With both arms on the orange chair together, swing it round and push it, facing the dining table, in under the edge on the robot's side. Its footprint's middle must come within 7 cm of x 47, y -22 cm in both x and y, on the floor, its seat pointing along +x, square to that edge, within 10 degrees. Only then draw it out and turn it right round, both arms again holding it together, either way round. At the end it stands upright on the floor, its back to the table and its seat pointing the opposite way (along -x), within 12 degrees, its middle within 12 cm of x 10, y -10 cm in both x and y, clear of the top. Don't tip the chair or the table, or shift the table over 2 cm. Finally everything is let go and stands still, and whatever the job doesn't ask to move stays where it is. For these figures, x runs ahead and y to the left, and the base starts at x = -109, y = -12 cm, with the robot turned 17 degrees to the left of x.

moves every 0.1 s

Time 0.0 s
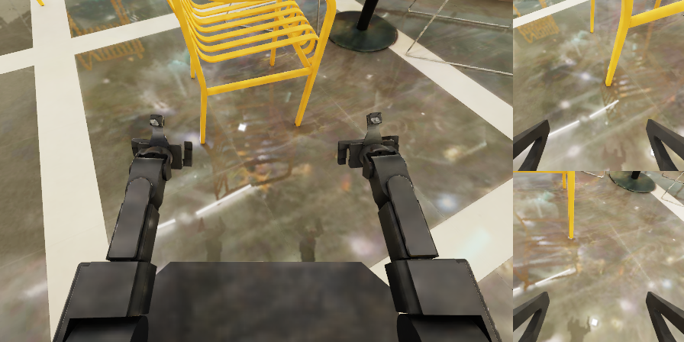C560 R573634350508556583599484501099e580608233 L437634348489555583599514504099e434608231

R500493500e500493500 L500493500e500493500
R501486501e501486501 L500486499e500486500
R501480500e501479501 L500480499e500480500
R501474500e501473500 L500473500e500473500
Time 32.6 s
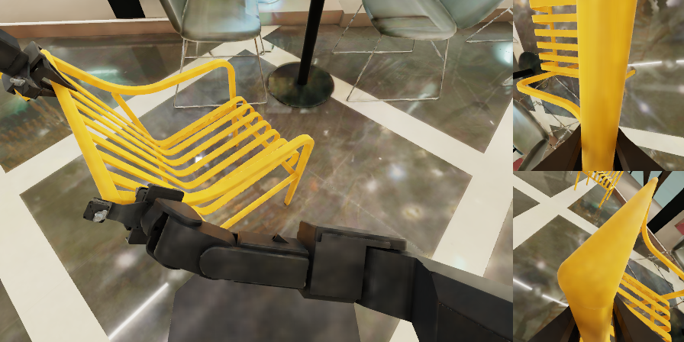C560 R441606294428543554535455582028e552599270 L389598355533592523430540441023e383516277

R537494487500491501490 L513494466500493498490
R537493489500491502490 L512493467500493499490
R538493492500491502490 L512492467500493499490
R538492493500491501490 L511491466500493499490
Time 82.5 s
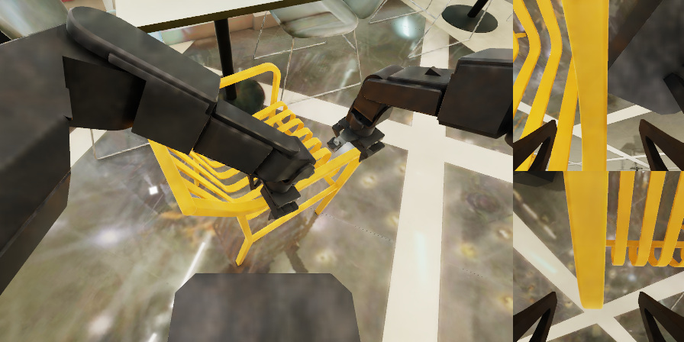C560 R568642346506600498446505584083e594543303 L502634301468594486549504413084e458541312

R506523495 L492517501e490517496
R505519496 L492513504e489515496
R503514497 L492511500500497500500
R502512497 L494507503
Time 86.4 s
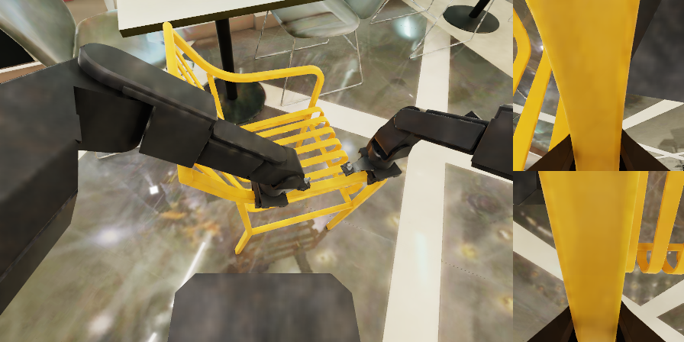C560 R581652328507600494474507596027e610553289 L499644306465594495521502402027e456548310

R510492482500511500490 L504488524503512500490
R509491483501511500490 L504487525503512499490e499490503
R506493483501511500490 L504487526503511499490e496492502
R504493483500511500490 L503489525503510498490
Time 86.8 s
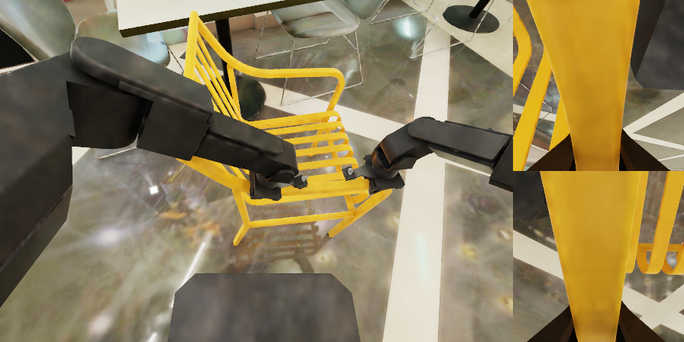C560 R581652319506600493492508599028e617555281 L496644313464593501503503400027e455547310

R500492483500510500490 L501492524502510498490
R497492485501510501490 L498490527503511499490
R494491486501510501490e513504481 L497488530503511499490e494491502
R491491487501510500490e511505482 L494489529503511499490e490494501
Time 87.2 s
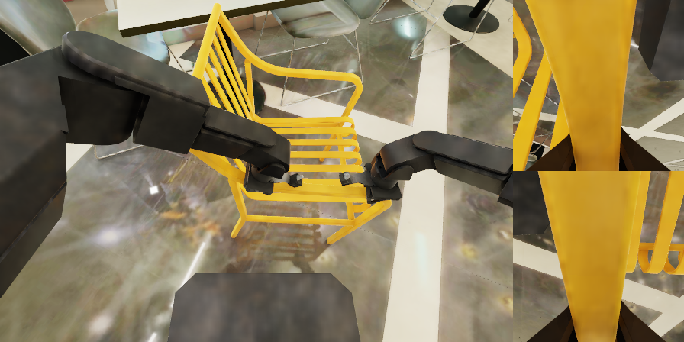C560 R578652313505599491508509599028e620558276 L493644320466594507487503401027e453545311

R488491488502510501490 L495491527502509498490
R487492487501510501490 L494492526502509499490
R485490489501511501490 L493491529503510500490
R482489491502510501490 L491491531503511500490e490496500
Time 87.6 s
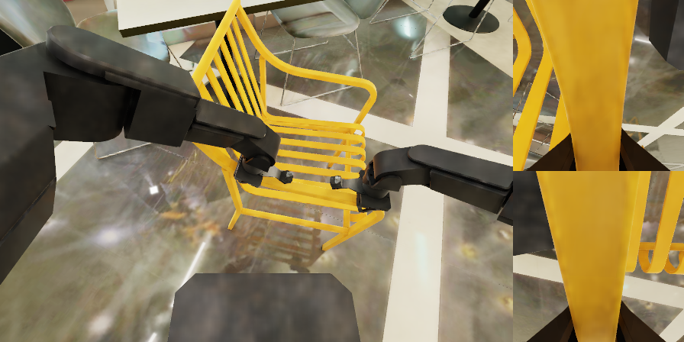C560 R571652306504599490523509597028e621562272 L488644326467594512472503404027e450544311

R478489492502510501490 L488490531503510500490e486499499
R475489493502509501490 L489493528501508498490
R471490493501509501490 L485495527501508499490
R468490496502510502490 L484491531503509501490
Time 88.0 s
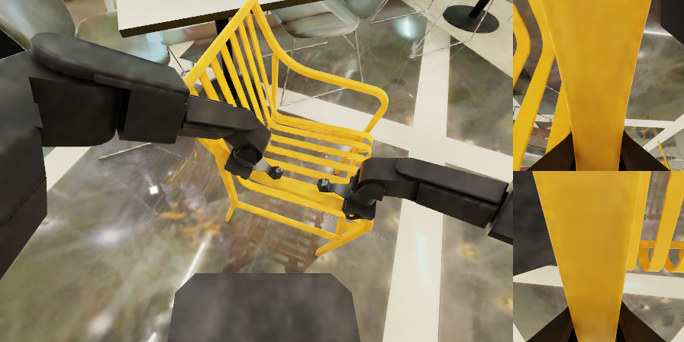C560 R563652302504599489535509593028e619567270 L484644332468593516464503407027e446545310

R466490499503510503490 L484490537501515498490e492489502
R461489500502509503490 L479487541504510501490e491490501
R463489497502508503490 L482488529502506500490
R465490496502508503490 L483491525501507500490
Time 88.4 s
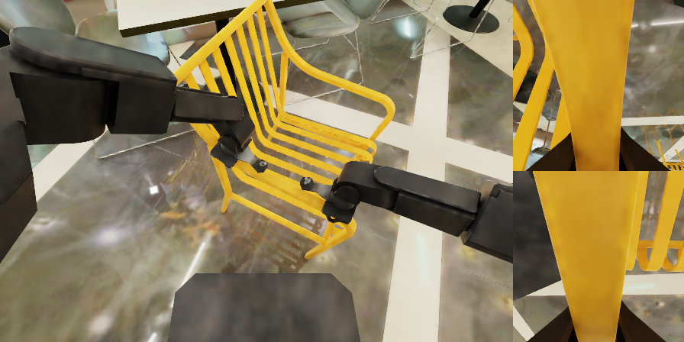C560 R550652299503599490550507586028e613574270 L476644341474594520446503416027e442543310

R465488499502508503490e485506510 L485489527502508501490
R465489501502508503490e483504514 L483487530503507501490e495490501
R465489503502507502490 L483486528503507501490e493491501
R464490503502506502490 L484487527503506500490
